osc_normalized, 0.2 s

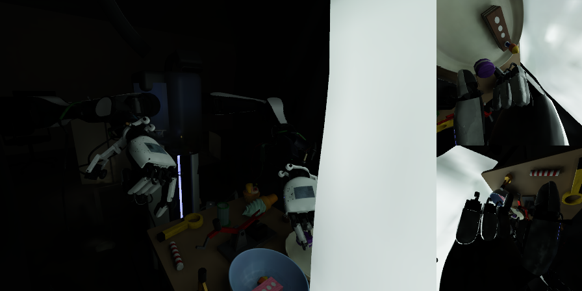R 399 -251 171, -9 41 -91, -98 -21 0, 53, tips 48 111 64, 49 33 70, 27 74 -2, 39 71 -18, 48 69 -36. L 575 66 63, -15 -20 -97, 78 -62 1, 34, tips 32 -109 65, 36 -40 73, 25 -74 9, 40 -72 -4, 57 -69 -15. Camera 821 -345 411, -81 53 -25, 55 84 0

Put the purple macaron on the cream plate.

[0.000, 0.000, 0.000, 0.000, 0.000, 0.000, -0.22, 0.000, 0.000, 0.000, 0.000, 0.000, 0.000, 0.000, 0.000, 0.000, 0.000, 0.000, 0.000, 0.000, 0.000, 0.000, 0.038, 0.012, -0.058, 0.000, 0.000, 0.000, 1.00, 0.000, 0.000, 0.000, 0.000, 0.000, 0.000, 0.000, 0.000, 0.000, 0.000, 0.000, 0.000, 0.000, 0.000, 0.000]
